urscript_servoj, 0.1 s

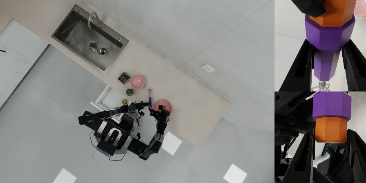R joints 8 124 -86 30 42 8, 411 -179 106, 22 70 -67, 20 -71 -68, 28. L joints -49 154 -95 -56 -3 74, 454 -151 89, 64 -76 -7, -27 -14 -95, 25. Camera 422 -28 1478, 5 3 -100, 49 -87 0
servoj([0.1433, 2.1582, -1.4949, 0.5199, 0.7377, 0.1424]) # right
rq_move(179) # right
servoj([-0.8485, 2.6846, -1.6516, -0.9759, -0.0596, 1.2911]) # left
rq_move(187) # left

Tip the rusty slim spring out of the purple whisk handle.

servoj([0.1379, 2.1325, -1.4654, 0.5238, 0.7366, 0.1360]) # right
rq_move(255) # right
servoj([-0.8393, 2.6901, -1.6608, -0.9715, -0.0669, 1.2916]) # left
rq_move(255) # left
